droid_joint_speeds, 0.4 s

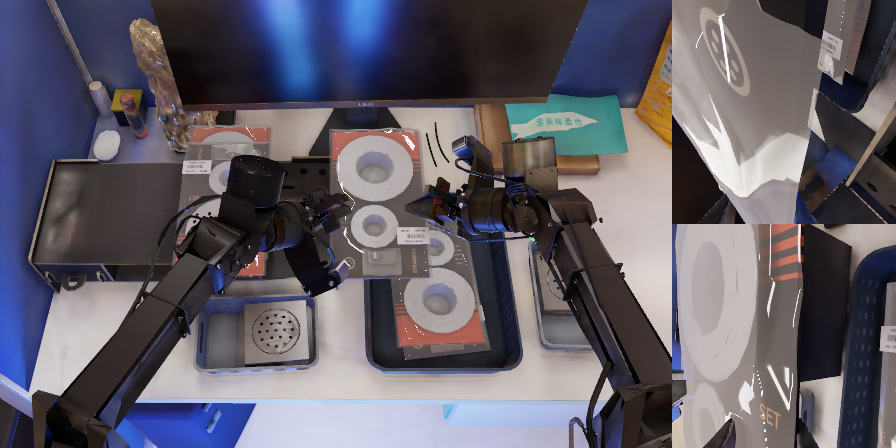R joints 2 104 92 -37 -42 30, 462 -163 224, 43 69 -58, 2 -65 -76, 30. L joints -28 119 110 -27 21 134, 471 -50 225, 43 -72 -55, 12 65 -75, 29. Camera -7 3 1005, 51 -5 -86, -11 -99 0

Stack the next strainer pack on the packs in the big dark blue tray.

[-0.22, -0.06, -0.33, 0.08, -0.15, -0.26, 0.73, -0.19, 0.08, -0.17, 0.28, -0.17, -0.12, 0.75]
